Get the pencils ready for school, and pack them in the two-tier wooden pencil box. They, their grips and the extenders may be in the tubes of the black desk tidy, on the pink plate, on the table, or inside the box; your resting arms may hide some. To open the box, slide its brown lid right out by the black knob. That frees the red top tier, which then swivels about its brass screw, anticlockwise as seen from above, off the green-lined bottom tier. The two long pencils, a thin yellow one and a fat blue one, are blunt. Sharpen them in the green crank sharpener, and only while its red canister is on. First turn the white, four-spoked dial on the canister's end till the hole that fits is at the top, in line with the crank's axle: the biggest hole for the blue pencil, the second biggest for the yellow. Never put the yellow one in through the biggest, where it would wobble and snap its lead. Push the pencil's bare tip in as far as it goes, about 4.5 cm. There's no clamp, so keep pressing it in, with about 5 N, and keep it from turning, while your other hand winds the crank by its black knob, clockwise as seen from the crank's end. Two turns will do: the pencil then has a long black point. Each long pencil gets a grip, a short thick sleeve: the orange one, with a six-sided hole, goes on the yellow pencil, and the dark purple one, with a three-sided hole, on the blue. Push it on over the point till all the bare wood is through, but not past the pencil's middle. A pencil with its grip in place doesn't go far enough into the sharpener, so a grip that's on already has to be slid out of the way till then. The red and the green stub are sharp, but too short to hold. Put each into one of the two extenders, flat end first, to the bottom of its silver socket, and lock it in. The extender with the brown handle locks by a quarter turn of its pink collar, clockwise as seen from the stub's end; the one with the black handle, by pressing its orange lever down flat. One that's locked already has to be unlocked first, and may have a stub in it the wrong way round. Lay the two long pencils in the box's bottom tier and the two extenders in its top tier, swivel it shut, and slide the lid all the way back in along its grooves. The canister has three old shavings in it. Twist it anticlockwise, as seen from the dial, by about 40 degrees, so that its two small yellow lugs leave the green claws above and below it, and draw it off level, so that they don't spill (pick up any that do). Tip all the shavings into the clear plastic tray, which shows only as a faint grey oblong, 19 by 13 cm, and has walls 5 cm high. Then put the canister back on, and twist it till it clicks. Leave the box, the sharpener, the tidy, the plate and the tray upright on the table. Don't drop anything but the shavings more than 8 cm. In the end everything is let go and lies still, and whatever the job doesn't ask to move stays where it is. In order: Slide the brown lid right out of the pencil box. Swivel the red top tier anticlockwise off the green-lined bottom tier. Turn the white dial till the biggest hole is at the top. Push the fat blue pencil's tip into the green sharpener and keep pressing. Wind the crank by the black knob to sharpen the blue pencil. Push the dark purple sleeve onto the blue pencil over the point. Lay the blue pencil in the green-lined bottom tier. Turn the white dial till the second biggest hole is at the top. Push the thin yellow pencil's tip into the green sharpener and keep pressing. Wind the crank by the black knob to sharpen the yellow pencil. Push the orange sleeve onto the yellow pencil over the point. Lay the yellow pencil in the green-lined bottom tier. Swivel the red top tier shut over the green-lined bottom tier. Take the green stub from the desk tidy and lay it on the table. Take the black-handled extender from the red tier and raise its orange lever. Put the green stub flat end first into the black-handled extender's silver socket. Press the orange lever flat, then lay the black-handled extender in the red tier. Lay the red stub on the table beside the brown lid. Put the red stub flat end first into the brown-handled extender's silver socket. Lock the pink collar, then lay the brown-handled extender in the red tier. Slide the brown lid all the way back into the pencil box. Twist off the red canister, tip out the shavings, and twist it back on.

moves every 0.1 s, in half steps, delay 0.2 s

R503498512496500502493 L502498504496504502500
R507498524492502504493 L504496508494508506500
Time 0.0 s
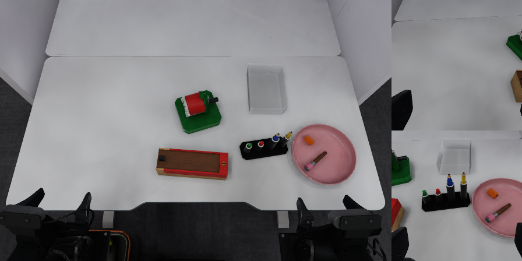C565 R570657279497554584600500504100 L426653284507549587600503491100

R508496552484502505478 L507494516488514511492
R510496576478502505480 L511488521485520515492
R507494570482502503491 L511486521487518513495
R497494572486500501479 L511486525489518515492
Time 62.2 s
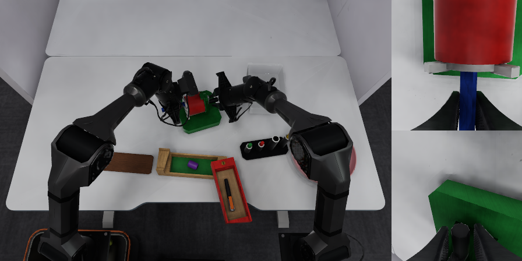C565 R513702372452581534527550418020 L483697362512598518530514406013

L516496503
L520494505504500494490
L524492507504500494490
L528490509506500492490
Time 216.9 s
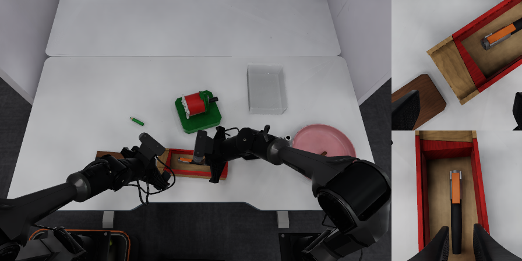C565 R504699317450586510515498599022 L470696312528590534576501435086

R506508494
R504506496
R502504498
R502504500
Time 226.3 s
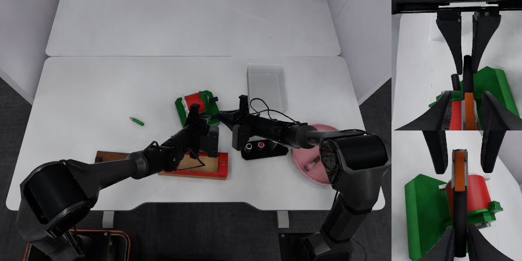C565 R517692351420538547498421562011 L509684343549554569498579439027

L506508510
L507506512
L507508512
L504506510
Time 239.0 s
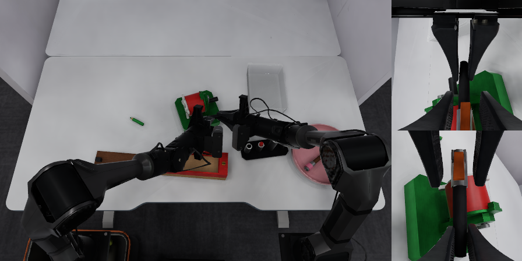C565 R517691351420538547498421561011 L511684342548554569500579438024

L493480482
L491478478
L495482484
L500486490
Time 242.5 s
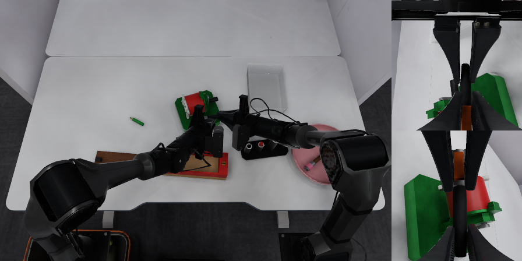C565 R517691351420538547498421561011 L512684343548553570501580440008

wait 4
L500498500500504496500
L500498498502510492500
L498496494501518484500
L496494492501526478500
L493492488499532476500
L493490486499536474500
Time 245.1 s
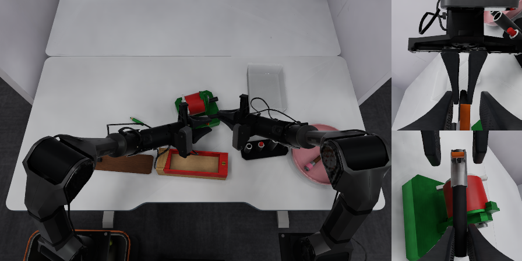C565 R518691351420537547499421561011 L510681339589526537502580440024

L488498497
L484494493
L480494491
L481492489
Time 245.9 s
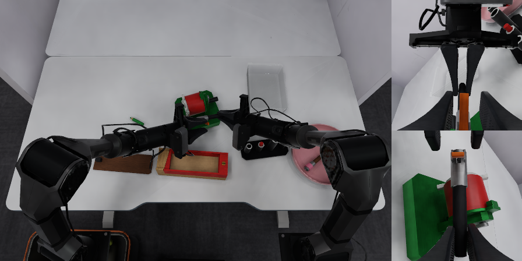C565 R518691351420538547498421561011 L506681338588528537501579439024

L492492490
L496494492
L498494492
L498494494
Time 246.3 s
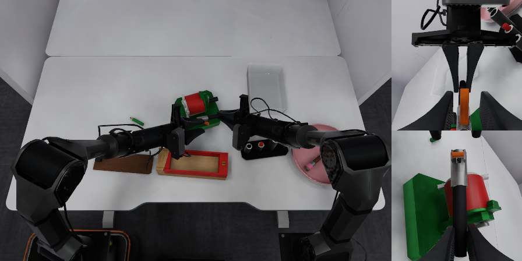C565 R518691351420538547498421561011 L505681338589528537501579439024

L498494494
L500494496
L500496496
hold
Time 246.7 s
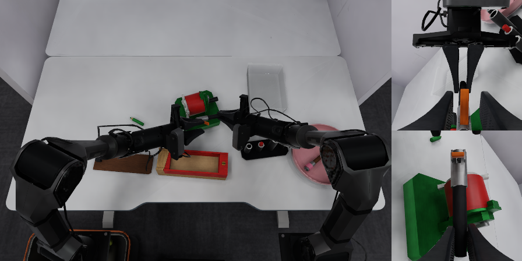C565 R518691351420538547498421561011 L505680337589527537501579439024

hold
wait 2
L488496495500498500500
L476494491
L451488482500494500500
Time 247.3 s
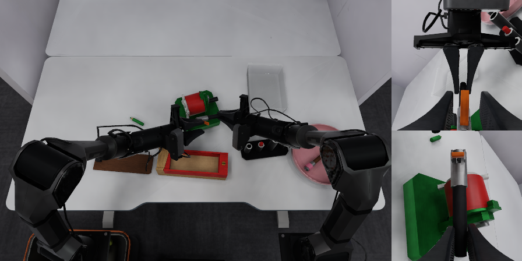C565 R518691351420538547498421561011 L504680337589527537501579439024

L437484477502492500500
L441484477502492500500
L449484478502494500500
L455488480500494502500
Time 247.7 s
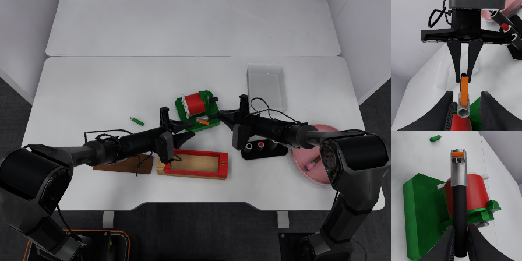C565 R518691351420538547498421561011 L495677333587526541505579439024

L459490484
L465492486500496500500
L471494489
L480496491
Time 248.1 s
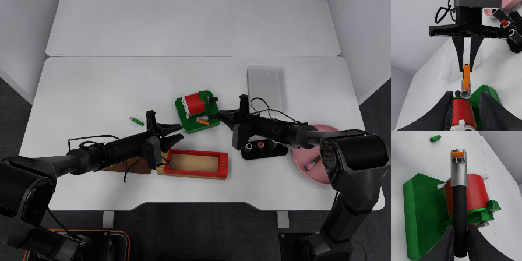C565 R518691351420538547498421561011 L488674330586527544506580440024

L484496493498498500500
L486498493
L484498493498496500500
L484500493
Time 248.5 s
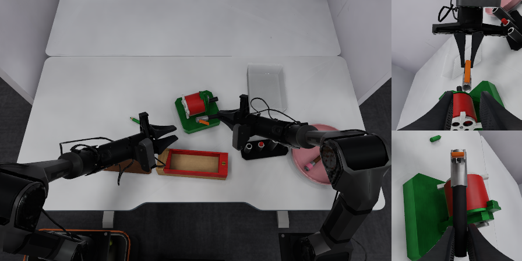C565 R518691351420538547498421561011 L485673329586526545507580440024

L486500495
L492500496
L496500498
hold
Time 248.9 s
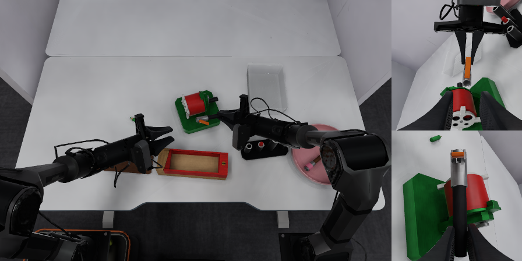C565 R518691351420538547498421561011 L482673328585526546508580440024

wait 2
L495506512500496504500
L491510522502494508500
L480518549507486518500
L471526573509480526500
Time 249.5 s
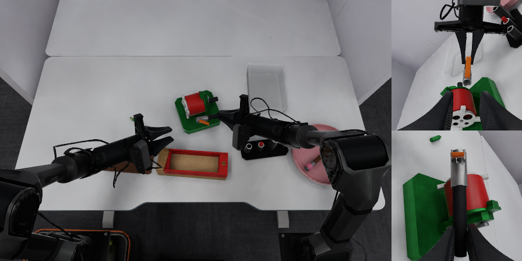C565 R518691351420538547498421561011 L482673328584527546508580440024

L475524565507482522500
L469528568507482524500
L465532574507480528500
L467530568505482526500
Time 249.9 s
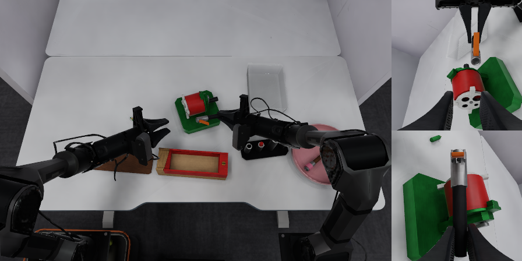C565 R518691351420538547498421561011 L479675337577533554503583445024

L461532570503480528500
L457536574504478532500
L461532564503482528500
L457534564501480530500
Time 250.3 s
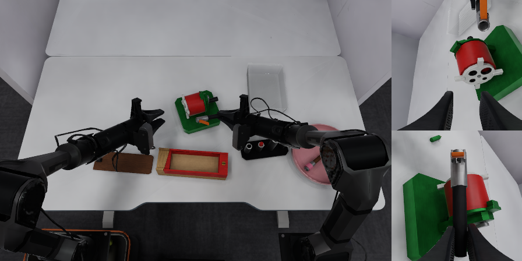C565 R518691351420538547498421561011 L473679348566541563496585448024

L451536568500480532500
L457532558497482528500
L453534556495482530500
L447538559494480534500
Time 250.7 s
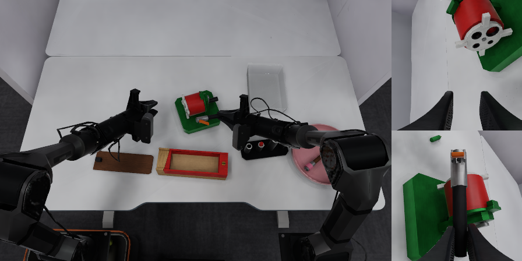C565 R518691351420538547498421561011 L466684358552550569488585448024

L456532546493484528500
L452536544489484531500
L444542547488482533500
L432546551484480539500
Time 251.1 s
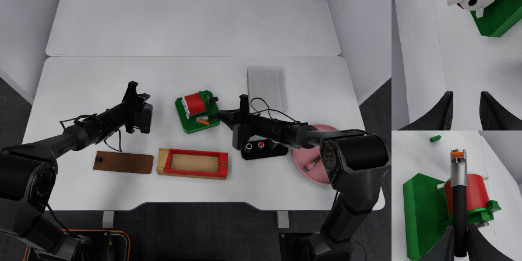C565 R518691351420538547498421561011 L459688365538558572480581445024

L426546548482478543500
L434550533474482539500
L443554517466486536500
L454556502459492532500
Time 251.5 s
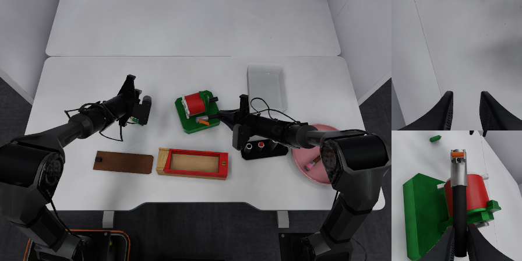C565 R518691351420538547498421561011 L449694373517570569471571436024

L462554494455496528500
L471550483453498522500
L477548477453502522500
L486544469451504516500
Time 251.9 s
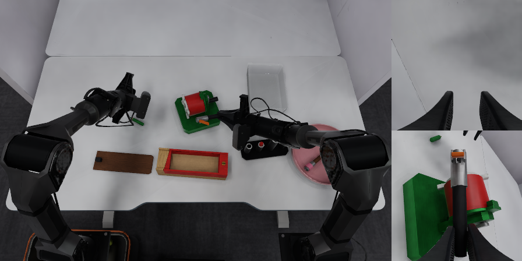C565 R518691351420538547498421561011 L442701374502584554463550422024

L494542462449506512500
L504536456450510506505
L510528455454512502505
L510522463464512502500
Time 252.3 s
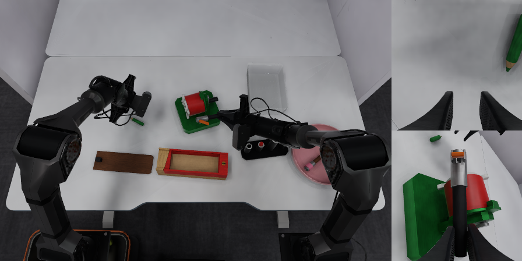C565 R518691351420538547498421561011 L441707370496595531459527413026

L510516467470510499500
L511514471474510499500
L511512473476510497500
L511512471476510497500
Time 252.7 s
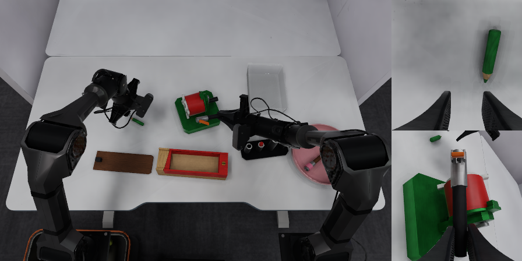C565 R518691351420538547498421561011 L442709366498598517455514412028

L509510478480508499500
L509508478480508499500
L509508478480508497500
L507508480484506499500
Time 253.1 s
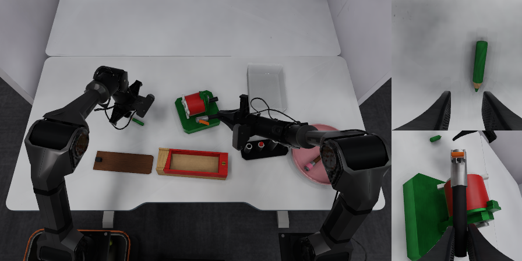C565 R518691351420538547498421561011 L443709364499600509452507412028

L505508484488504499500
L503506488492504500500
L504506490492504500500
L504506490492504500500
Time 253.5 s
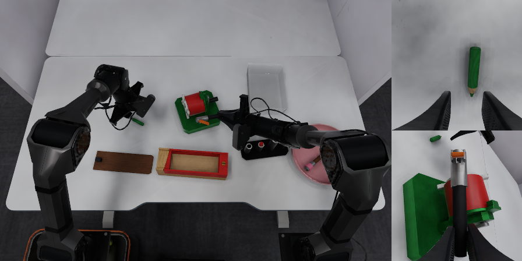C565 R518691351420538547498421561011 L444710362500600505451504413028

L502506490492502500500
L502504492
L502502494
hold
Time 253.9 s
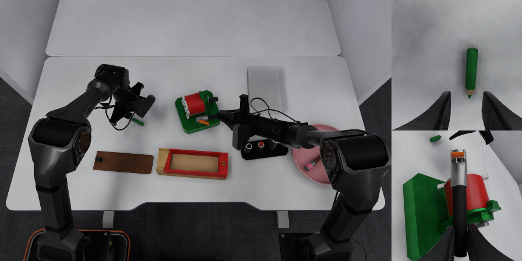C565 R518691351420538547498421561011 L444710361500600502451502413028

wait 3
L500506500
L502514500
L504524500500502498500
L504528500
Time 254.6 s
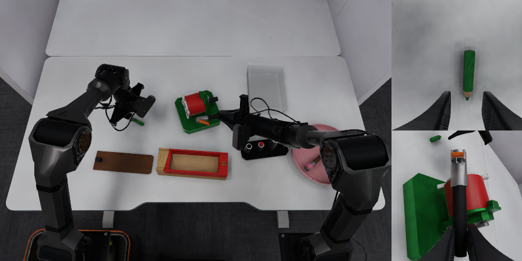C565 R518691351420538547498421561011 L444711361500600501450501413028

L506530500
L504528500
L502524500
L502522500
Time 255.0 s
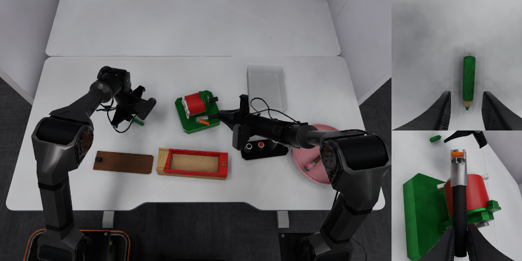C565 R518691351420538547498421561011 L445715361501600501450501413028

L502520498
L502518498
L502518498
L502514500
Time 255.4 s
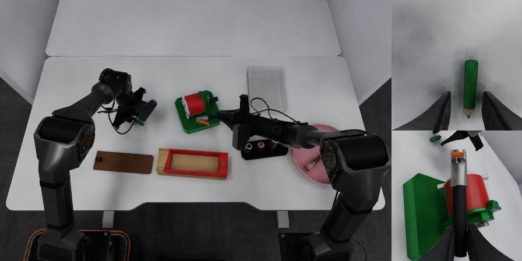C565 R518691351420538547498421561011 L445717361501600500450501413028

L502508500
L502506498502500500494
L502506498502500500494
L502508498500500500488
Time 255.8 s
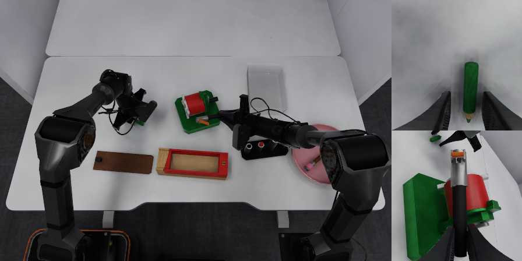C565 R518691351420538547498421561011 L445718361501600500450501413027

L502506500502500500488
L502506500502500500489
L502506500502500500492
L504506502502500500493
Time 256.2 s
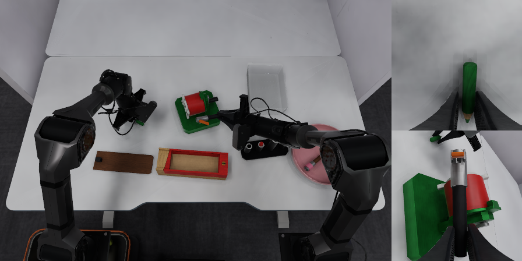C565 R518691351420538547498421561011 L445718360501600500450501413011

L504506502500500500494
L502506502500500500495
L502504502500502500504
L502504502
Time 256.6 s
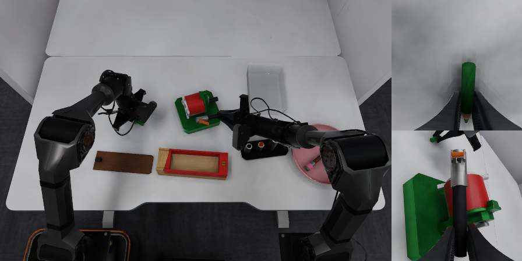C565 R518691351420538547498421561011 L445718360501600501450501413010

L502504502
L502504500
L502504502
L502504502
L502504502
L502504500
L502504500
L502504500
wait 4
R496500492494500500490 L502496500
R491498486490500502490 L502490500
R485498471476502505490 L504470496502500500500
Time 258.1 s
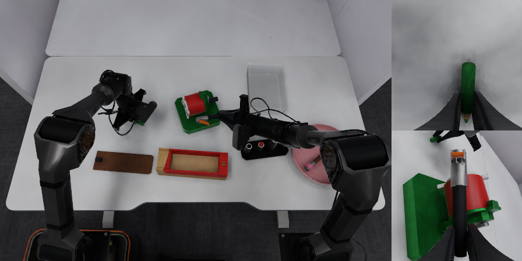C565 R518691351420538547498421561011 L445718360501600501450501413010

R476496457466502506490 L504448492504502500500
R471496443458504508490 L509428476514504497500
R471498437452504508490 L510410461524504497500
R473500435452506508490 L514406451536506494500
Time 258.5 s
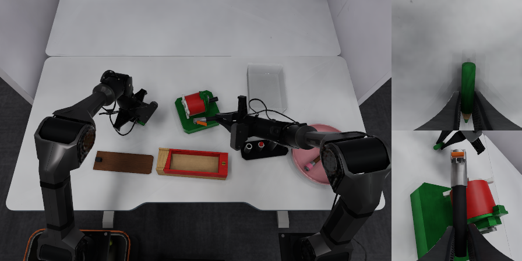C565 R515691347420542542502431573011 L446716359501600503449503414010

R475498437452506508490 L517410447542508494500
R482500453466504506490 L510432461532504494500
R482500455466504506490 L510434461532504494500
R482500451462504506490 L512430453536504494500
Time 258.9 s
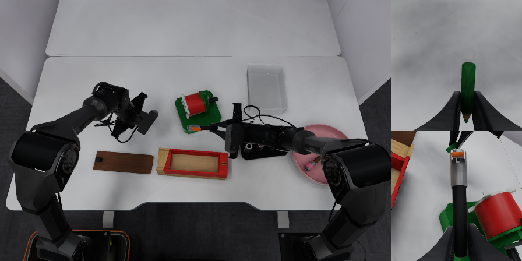C565 R510690338419548534508451587011 L450705351505598521445520419010

R484498457468504506490 L508440462530502497500
R484498453466504506490 L510436459532504494500
R482498449464504506490 L512432453536504494500
R484498457470502503490 L508440462530504495500
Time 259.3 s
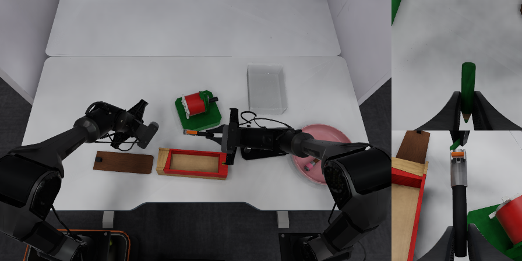C565 R507690332418550527511467594011 L453698344509593536443534425010

R482500453468502504490 L510438459532504494500
R482498449464504506490 L512432453538504494500
R486498457468504506490 L508442462532502494500
R484498453466504506490 L506440460534502492500
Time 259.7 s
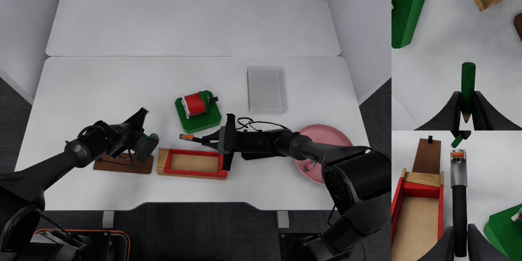C565 R504689326417552520514485598011 L456690336513585551441548436010

R479494447464502508490 L508434454536502492500
R482494453470502505490 L504442464530500493500
R480492449466502508490 L502440466534498494500
R477492443460502508490 L498436462538498496500
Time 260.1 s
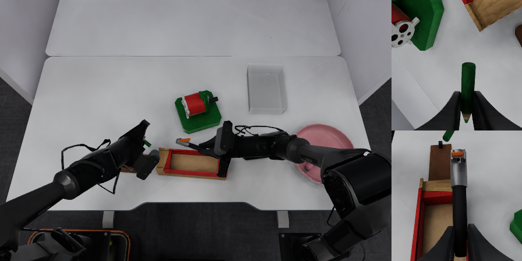C565 R501689320416553513517504598011 L460683328520574564440561448010

R473492435454502510490 L494438466536496494500
R471490433452504510490 L487444481530494495500
R471490431452504510490 L484458497520492495500
R473492433452504510490 L480468505514490497500
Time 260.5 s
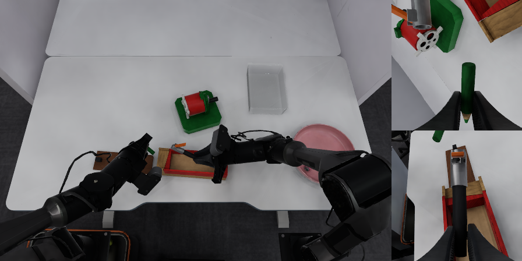C565 R497689312414551503520527594011 L463676321525564573439569461010

R471488439453504512490 L481472511512490497500
R469488447456506510490 L479474511510490500500
R478492463468504508490 L481474511510490500500
R479492477478504505490 L481476511510492500500
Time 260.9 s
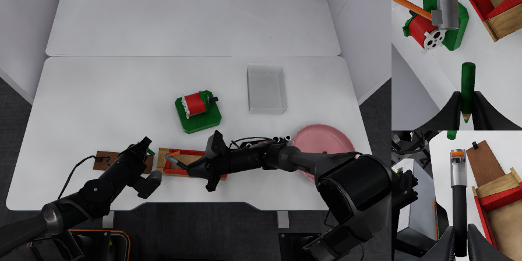C565 R492687303411546494520550585011 L463675320525562574440570462010

R479492489484502503490 L484480509506494498500
R478492493488502503490 L490488506504496498500
R478490497490502504490 L494494504
R482490499494500502490 L494498502
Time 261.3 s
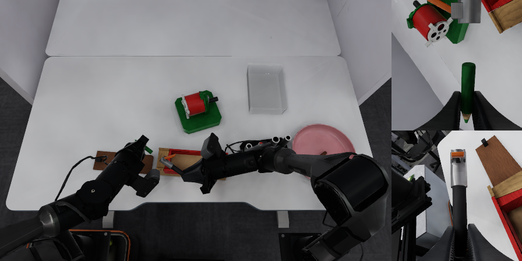C565 R489686300411544490520558579011 L462673321523559577441572463010

R482490503 L496498502
R482490505
R484492505
R488496503
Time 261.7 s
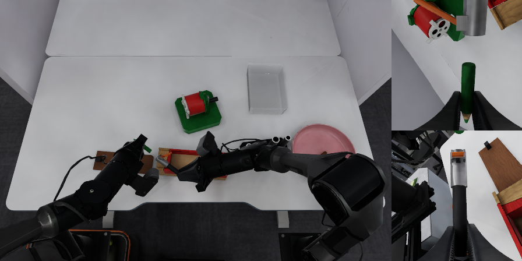C565 R486684301410542490520560577011 L461672322523559578441572463010

R494500500
R498504498
R498504498
R498504498
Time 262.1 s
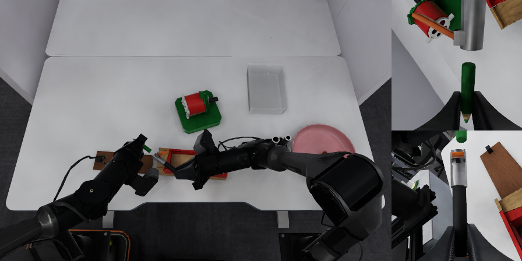C565 R485683301410542490520561577011 L461672322523559578441572463010

hold
hold
hold
hold
hold
